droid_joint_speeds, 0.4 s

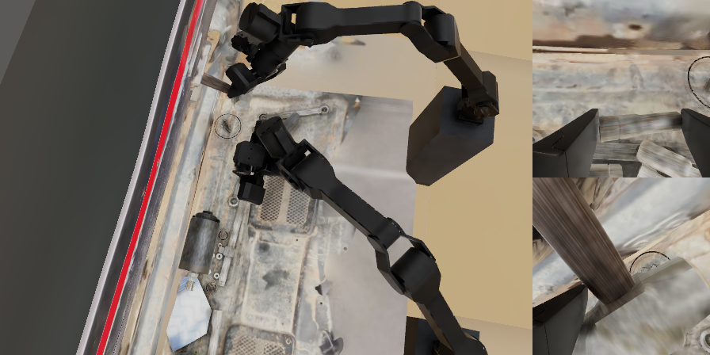R joints 7 133 120 -39 -19 44, 583 -180 163, 54 40 -75, -32 -72 -61, 70. L joints -36 144 123 -26 -20 -29, 551 -25 103, 72 -11 -69, -3 -99 12, 48. Camera 426 260 1036, 6 -27 -96, -98 -21 0

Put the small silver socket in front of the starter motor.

[0.02, -0.01, -0.02, 0.01, 0.03, 0.01, 0.42, 0.15, -0.27, -0.32, -0.04, 0.26, 0.36, 0.51]
